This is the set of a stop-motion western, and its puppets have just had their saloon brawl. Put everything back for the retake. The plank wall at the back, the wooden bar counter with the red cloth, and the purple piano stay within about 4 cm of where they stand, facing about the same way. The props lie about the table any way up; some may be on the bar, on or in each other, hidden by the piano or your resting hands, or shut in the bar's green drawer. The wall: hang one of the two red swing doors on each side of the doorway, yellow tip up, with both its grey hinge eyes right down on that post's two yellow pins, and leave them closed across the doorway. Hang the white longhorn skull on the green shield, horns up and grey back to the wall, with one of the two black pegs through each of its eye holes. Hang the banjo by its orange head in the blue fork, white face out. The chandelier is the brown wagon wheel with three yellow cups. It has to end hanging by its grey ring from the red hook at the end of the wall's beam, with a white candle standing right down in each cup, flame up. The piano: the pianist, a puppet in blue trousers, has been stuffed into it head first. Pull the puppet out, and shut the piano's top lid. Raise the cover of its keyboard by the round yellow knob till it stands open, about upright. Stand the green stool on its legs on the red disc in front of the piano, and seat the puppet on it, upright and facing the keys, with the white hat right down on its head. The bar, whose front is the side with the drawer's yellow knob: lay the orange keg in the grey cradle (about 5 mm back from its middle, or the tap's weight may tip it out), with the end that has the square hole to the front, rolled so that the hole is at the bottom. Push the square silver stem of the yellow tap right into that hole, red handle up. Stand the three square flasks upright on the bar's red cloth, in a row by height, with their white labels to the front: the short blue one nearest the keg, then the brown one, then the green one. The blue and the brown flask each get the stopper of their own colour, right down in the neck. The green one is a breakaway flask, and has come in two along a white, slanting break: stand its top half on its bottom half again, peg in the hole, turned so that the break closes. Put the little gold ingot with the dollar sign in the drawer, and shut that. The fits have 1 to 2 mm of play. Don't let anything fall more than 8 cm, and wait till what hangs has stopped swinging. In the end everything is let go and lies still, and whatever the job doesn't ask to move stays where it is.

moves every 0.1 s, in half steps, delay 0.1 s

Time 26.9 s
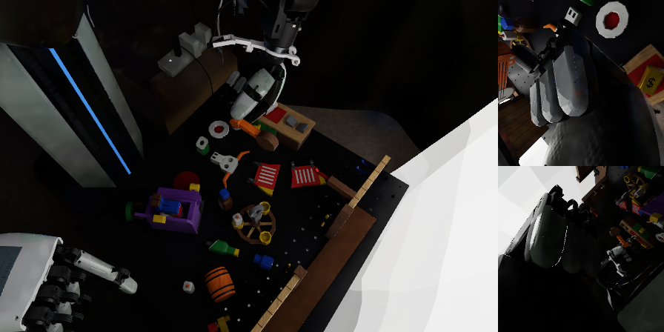C561 R451616271540582540408538514095 L496633348477509403488599512022

L496494478500484533490
L500496477500482533490
L503496478500482530490
L506496478500482530490
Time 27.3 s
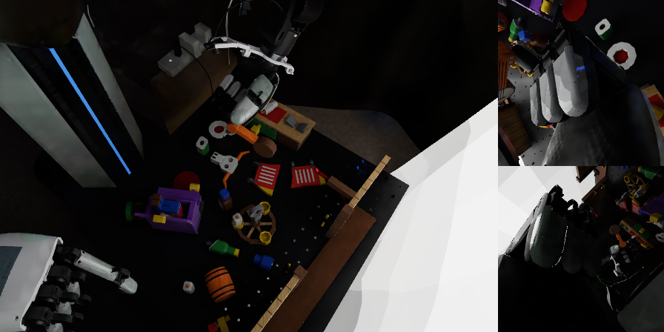C561 R451616271540582540408538514095 L495630343488503401464593507022

L510496477501480532490
L514498479501480532490
L517498480500480530490
L520500480500480530490
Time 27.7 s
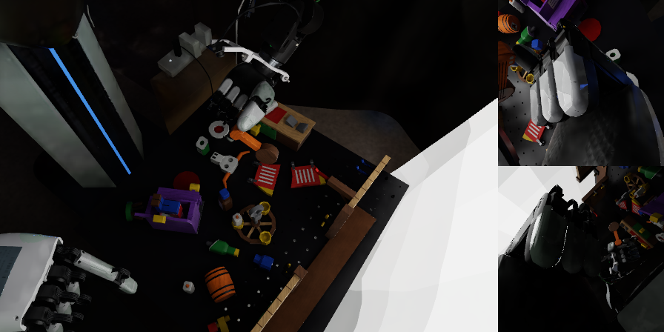C561 R451616271540582540408538514095 L497628338502501400443582500022

L524502482502480529490
L527502482502478529490
L531502484502478529490
L534504485501478527490
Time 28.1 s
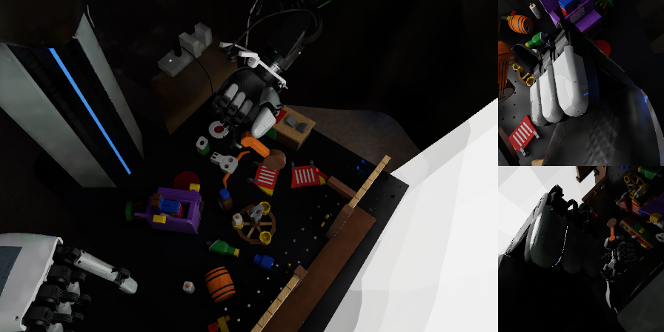C561 R451616271540582540408538514095 L501627334517503402427567489022

L538508487501478527490
L539508488502476529490
L541510491501476527490
L544510495501476527490
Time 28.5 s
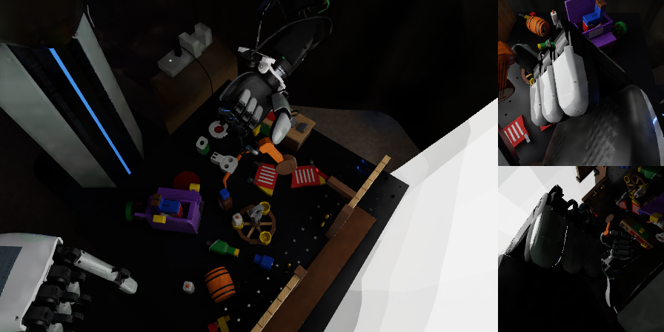C561 R451616271540582540408538514095 L509627331533508406417551476022

L548514497501476527490
L550514497499476526490
L552516499499474526490
L553518500501474524490
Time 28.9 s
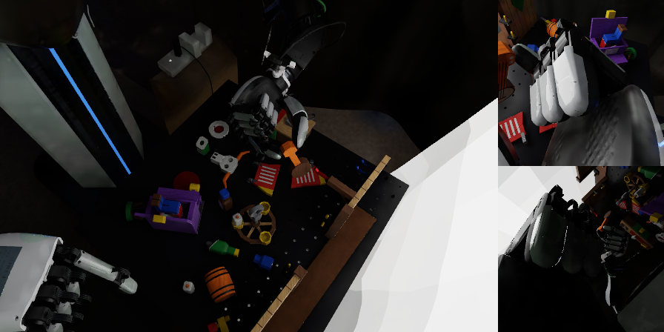C561 R451616271540582540408538514095 L519629330547515413415533460022

L552518503501476524490
L555518506500476523490
L550516507498478521490
L545516506499480518490
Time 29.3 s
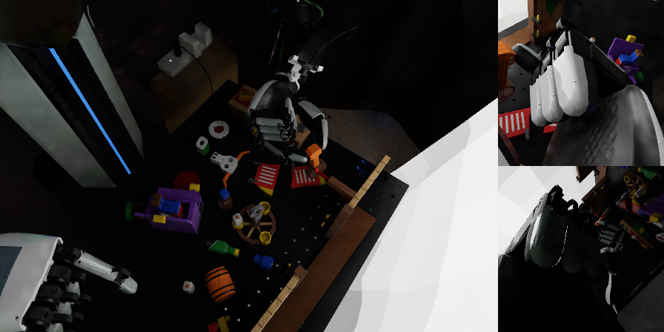C561 R451616271540582540408538514095 L530632331559524423419518444022

L545516506498480517490
L543514507496480515490
L534512505498486511490
L525510504499490508490
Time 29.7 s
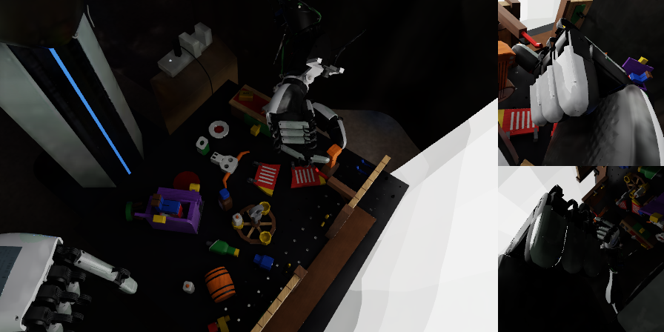C561 R451616271540582540408538514095 L540635332566531432427507432022

L523506500499492506490
L521506502498492504490
L518504501497494502490
L514504499498496504490
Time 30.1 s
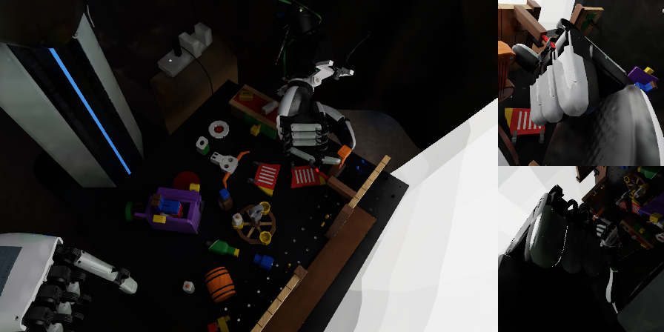C561 R451616271540582540408538514095 L544636333569533435431503428022

L514502499498496504490
L514500499497494502490
L513500500498494501490
L507502500
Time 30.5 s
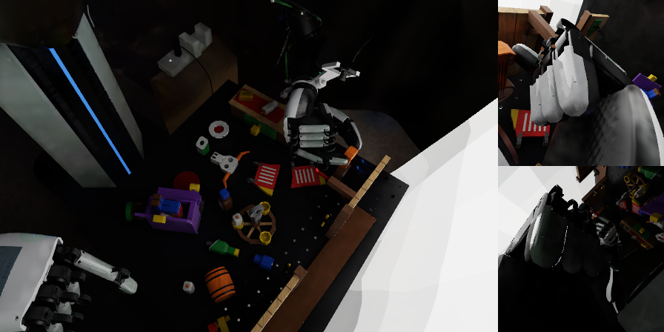C561 R451616271540582540408538514095 L547637333570534438434501425022

hold
hold
hold
hold
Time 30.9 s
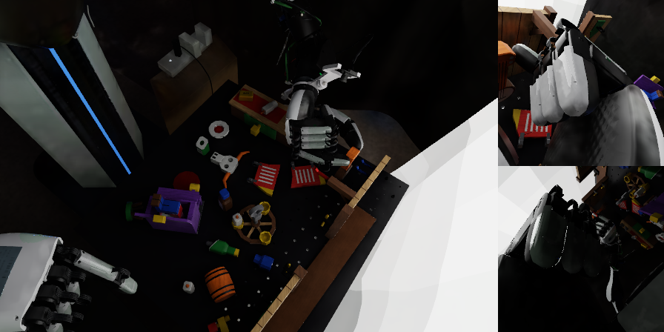C561 R451616271540582540408538514095 L547637333571534439434501425022

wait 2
L502496496496502501490
L506492491
L509494488494500502490
L507496490
L501498492
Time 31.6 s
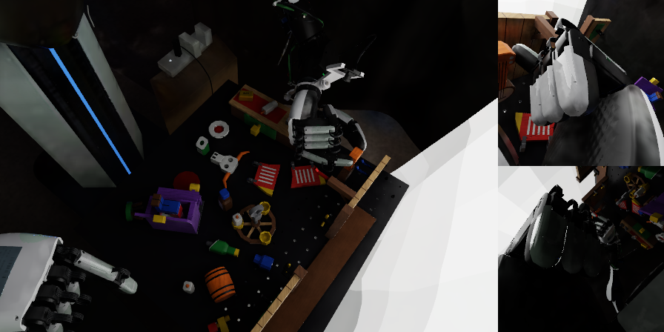C561 R451616271540582540408538514095 L549637332571533438434499425022

L499498496
L498498497
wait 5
L500498500
L503500498
L507500492
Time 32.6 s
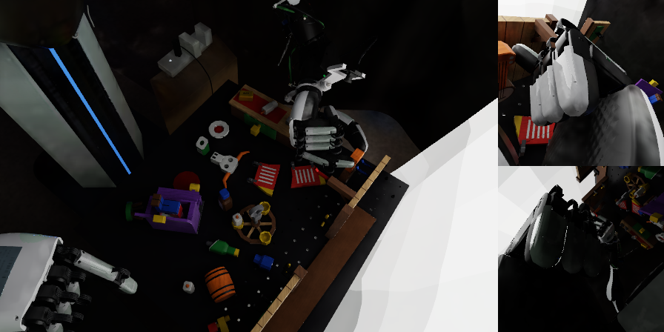C561 R451616271540582540408538514095 L549636331570533437434498425022

L512500489
L513500488
L513500488
L512500489
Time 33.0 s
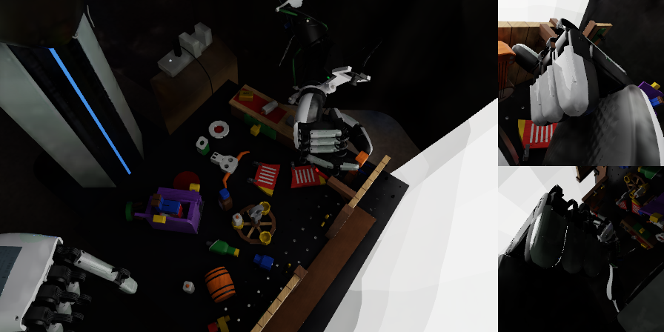C561 R451616271540582540408538514095 L551636330570533437434498425022

L512500489
L512500489500498497490
L508500491
L505504494
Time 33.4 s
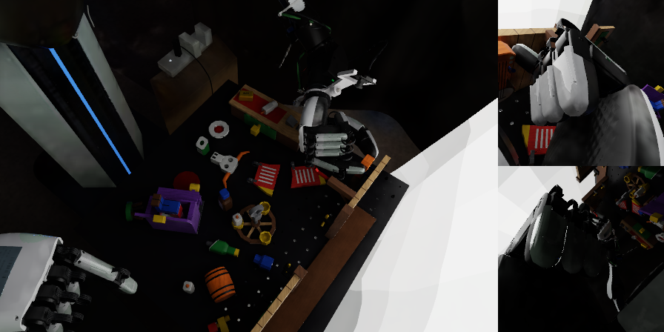C561 R451616271540582540408538514095 L553636328571533438434498425022

L505506494
L505510496
L502514499
L500510500
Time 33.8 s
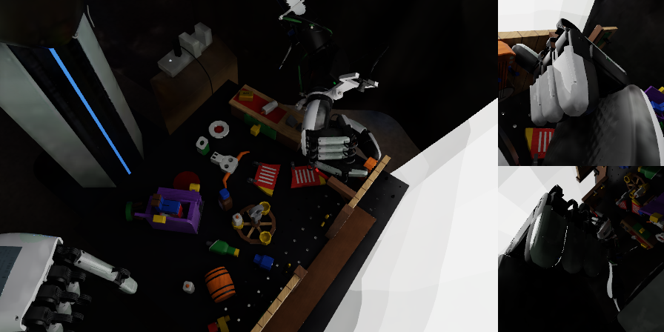C561 R451616271540582540408538514095 L554637327571532438435498424022

L500508500
L500504500
L498504501
L500504503
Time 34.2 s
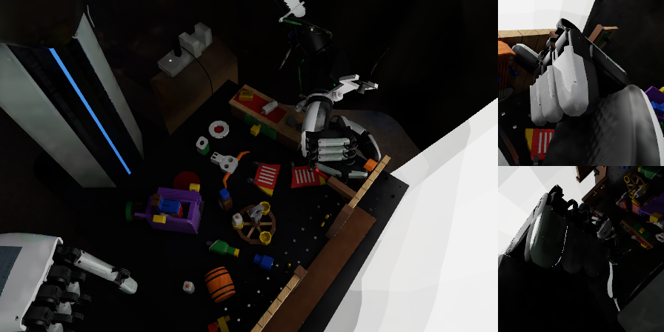C561 R451616271540582540408538514095 L554638327571532438435498424022

hold
hold
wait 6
L500500500500500500518
L500500500500500500518
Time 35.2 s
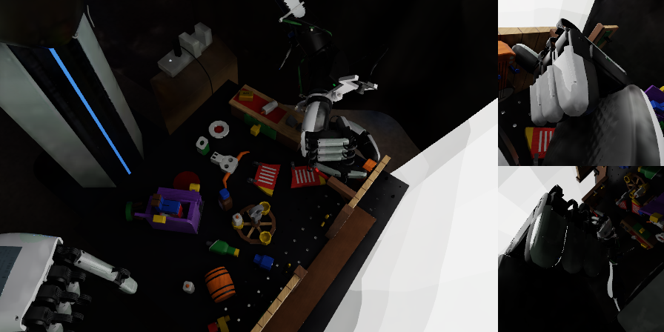C561 R451616271540582540408538514095 L554638327571532438435499424022

L500500500500500500514
L500500500500500500509
L500500500500500500507
L500500500500500500505
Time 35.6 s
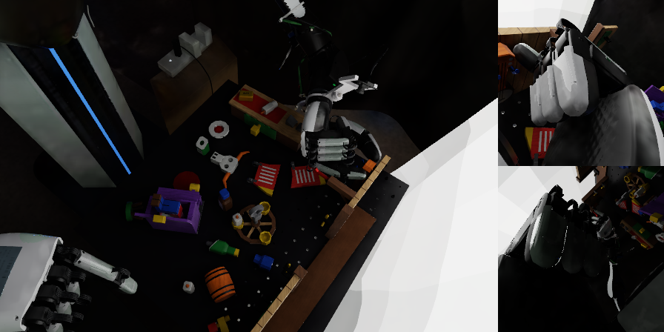C561 R451616271540582540408538514095 L554638327571532438435498424030

L500500500500500500505
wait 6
L492482506
L484466515
L473448528502504496500
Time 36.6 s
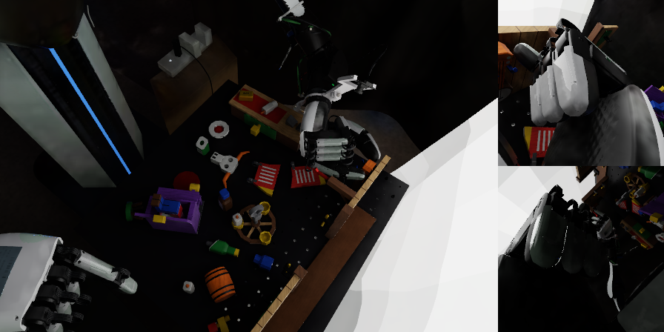C561 R451616271540582540408538514095 L553637327571533438434499424031

L472434536501506492500
L476442538503512480500
L478456537505516471500
L480472530509518468500
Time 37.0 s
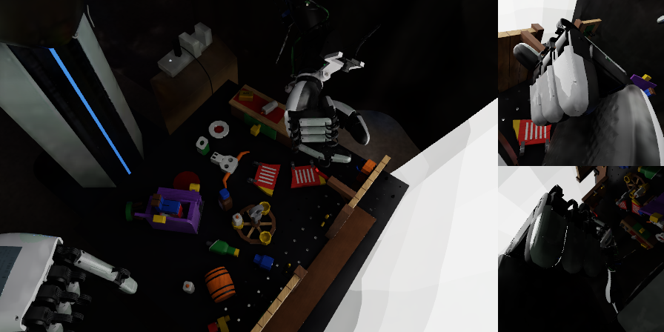C561 R451616271540582540408538514095 L546629331569528433429507430031

L482478526510518470500
L484480522509516468500
L486482521507516467500
L486486518509518468500
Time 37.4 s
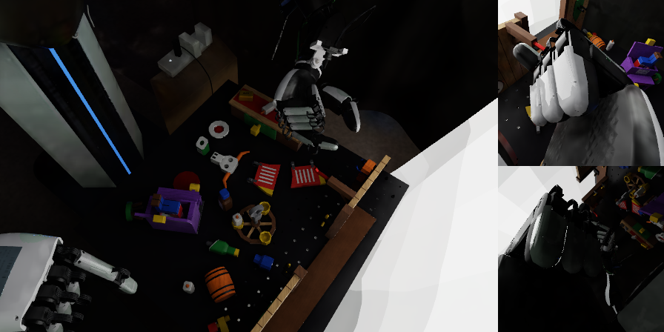C561 R451616271540582540408538514095 L541626336564518425424528441031

L488488517507518470500
L488488517506518468500
L488490517509518468500
L489490516509516468500
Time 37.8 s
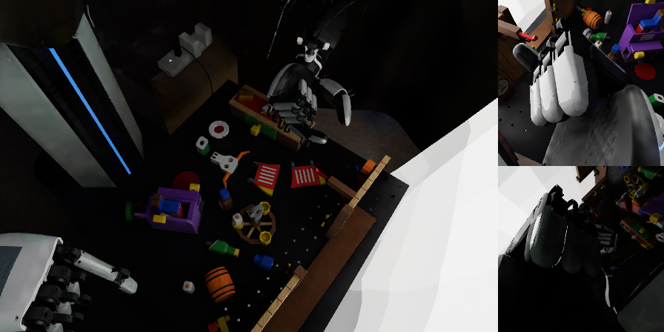C561 R451616271540582540408538514095 L537626338556509418425549455031

L491488514506518468500
L488492514504518469500
L490494513505518471500
L490494513507518470500
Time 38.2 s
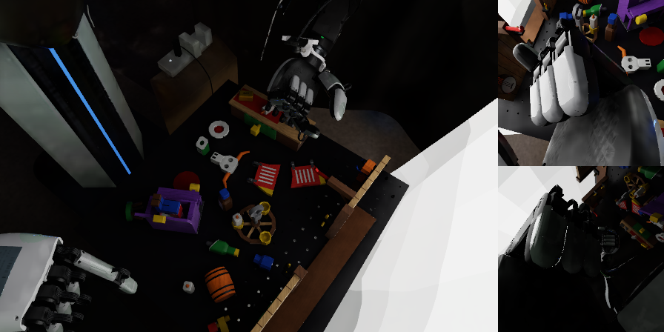C561 R451616271540582540408538514095 L534626342544502410434569470031

L488492511506520468500
L488492511504520469500
L487494510505520471500
L487496510505520471500
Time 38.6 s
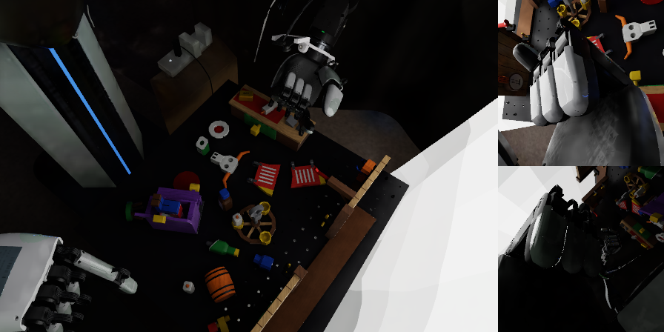C561 R451616271540582540408538514095 L532626344532499405446582481031

L486496508505520471500
L486496508505522471500
L484496509505522471500
L486496508504522472500
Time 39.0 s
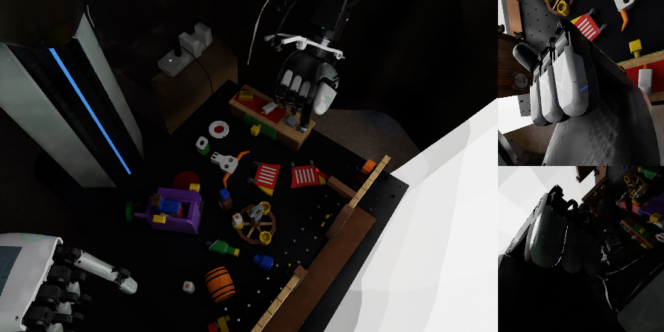C561 R451616271540582540408538514095 L528628346515500401466594495031

L485496506505522471500
L488498507505520471500
L484496505504522472500
L490494503502514483500
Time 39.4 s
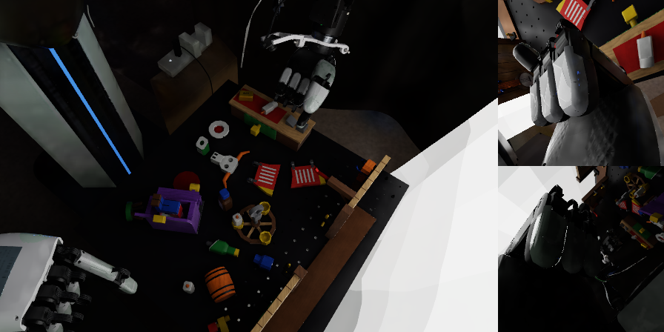C561 R451616271540582540408538514095 L526628348502503400483599503031

L490494503502512483500
L489498506504516479500
L491498504502514483500
L490498503502514483496
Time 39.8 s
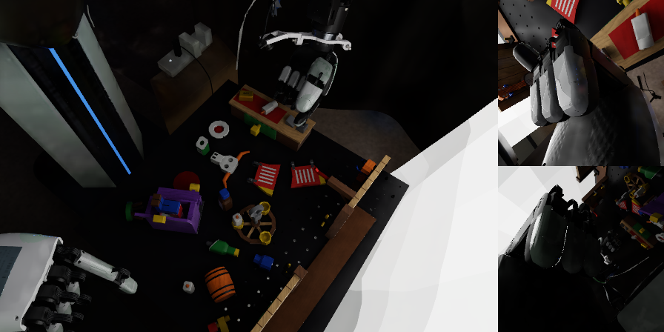C561 R451616271540582540408538514095 L525629349492507401497600507031

L488502504505518476500
L490498503504514482500
L492494499501506494500
L496496501
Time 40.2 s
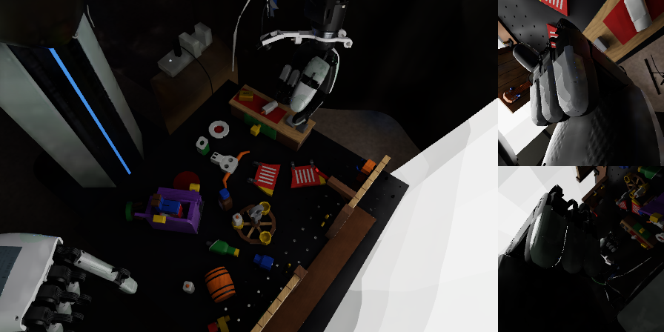C561 R451616271540582540408538514095 L523629350484512402510599510031

hold
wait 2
L495502504503510488500
L490504507506520475500
L486502505508522471500
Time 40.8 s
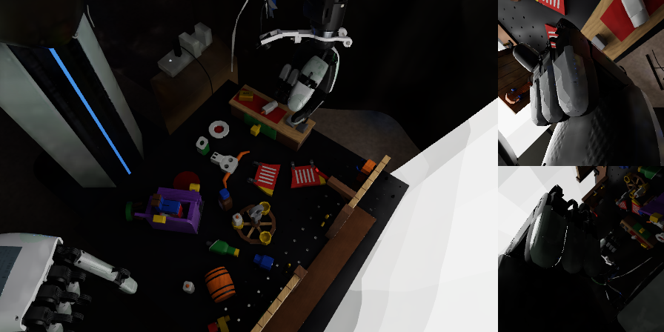C561 R451616271540582540408538514095 L522630351478516404519597512031

L484502502508522471500
L481502502507524472500
L482502503507524472500
L482502503509524473500
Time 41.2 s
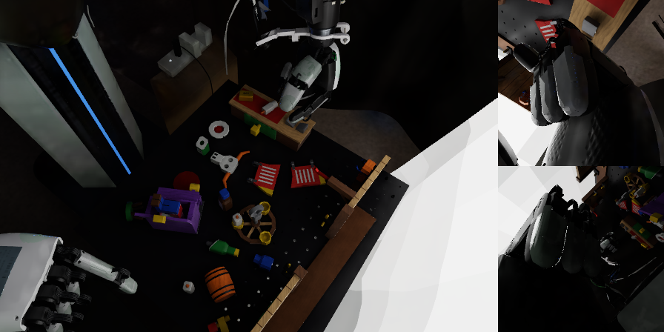C561 R451616271540582540408538514095 L520632352469526409538591514031

L482502503509524473500
L481504502509524473500
L481504502508526471500
L481504502509526473500
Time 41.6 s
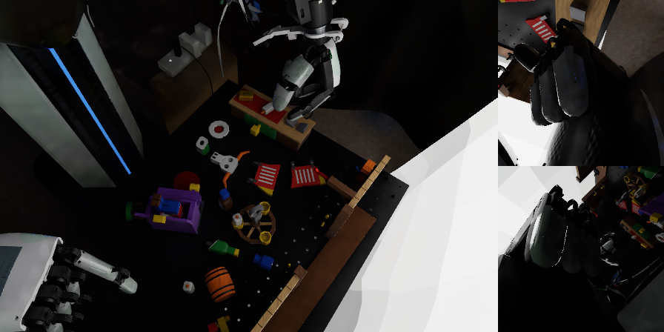C561 R451616271540582540408538514095 L519633354462540417558581512031

L481504502509524473500
L482506503511524472500
L480508503512526473500
L481508502512526473500
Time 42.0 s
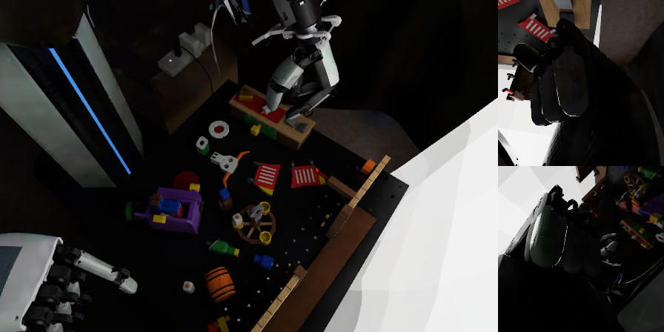C561 R451616271540582540408538514095 L517634355459555427574566508031

L481510502512526473500
L480510503512526473500
L478512501514526475500
L480512503514526475500
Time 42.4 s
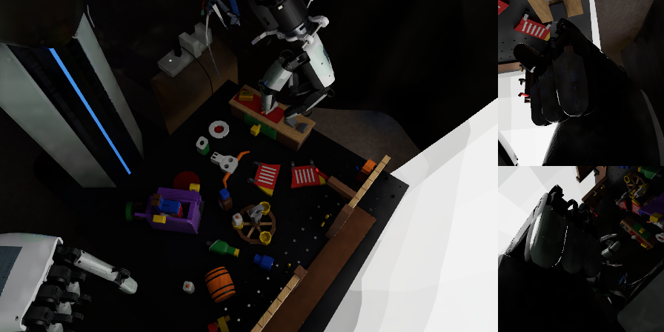C561 R451616271540582540408538514095 L515636357460570441588548498031

L480512503515526474500
L478514504515526474500
L477516502514526475500
L477518502515528476500
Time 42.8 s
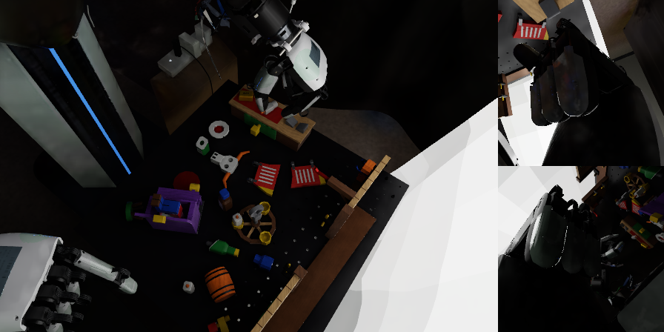C561 R451616271540582540408538514095 L513638358467582454594531487031

L476518505516528475500
L478518504516528475500
L476520505518528477500
L476522505516526478500
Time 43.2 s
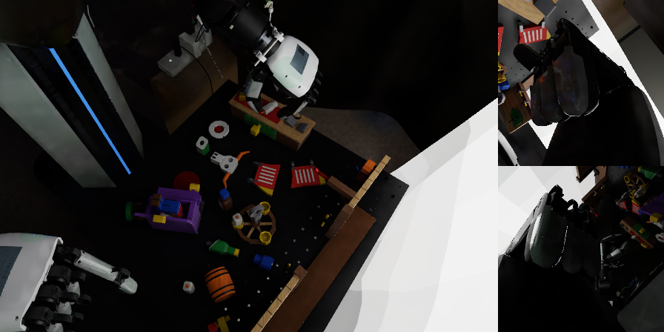C561 R451616271540582540408538514095 L511640359475591467595517475031

L476524505516526478500
L475526506519528478500
L475530506519528478500
L475534506520528480500
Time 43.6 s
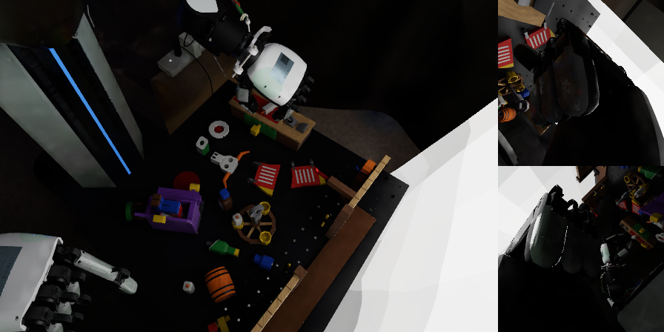C561 R451616271540582540408538514095 L509644361487597481592504460031

L473536508521528482500
L478526504513518490500
L483524500508512497500
L491524502508508497500
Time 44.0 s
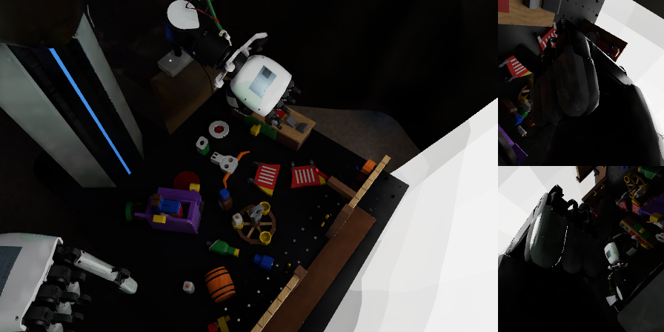C561 R451616271540582540408538514095 L506649362496600493585499447031

L493524500508506497500
L493522500508506497500
L494518499508506497500
L494520499506506498500
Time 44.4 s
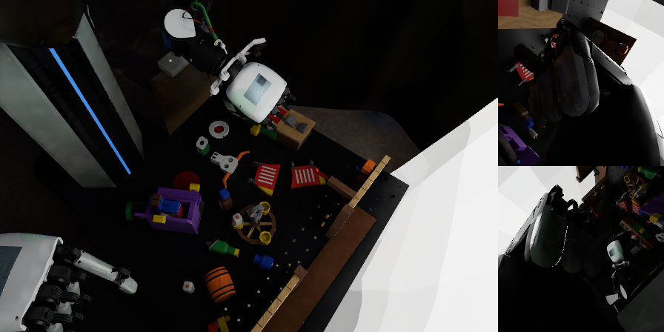C561 R451616271540582540408538514095 L505652362498600498583500444031

L494520499505506496500
L496514501
L494508499
L499504498
